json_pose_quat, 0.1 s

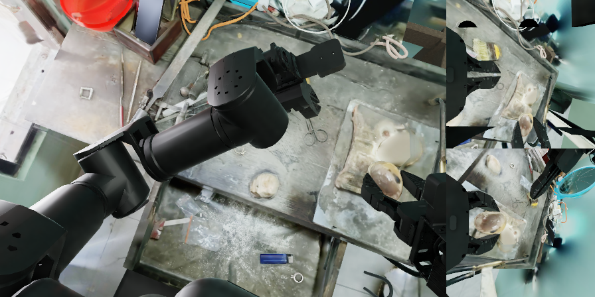R 403 -201 83, 56 32 -76, 50 -87 0, 68. L 487 -4 87, 30 -41 -86, -82 -58 -1, 9. Camera 158 56 828, 21 10 -97, 43 -90 0
{"right": {"position": [0.403, -0.201, 0.083], "rotation": [0.088, -0.907, -0.244, -0.331], "gripper": 0.068}, "left": {"position": [0.487, -0.004, 0.087], "rotation": [0.119, 0.856, -0.444, 0.237], "gripper": 0.009}}

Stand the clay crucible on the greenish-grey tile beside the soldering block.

{"right": {"position": [0.382, -0.202, 0.084], "rotation": [0.089, -0.904, -0.252, -0.333], "gripper": 0.057}, "left": {"position": [0.488, -0.042, 0.088], "rotation": [0.127, 0.853, -0.442, 0.247], "gripper": 0.000}}
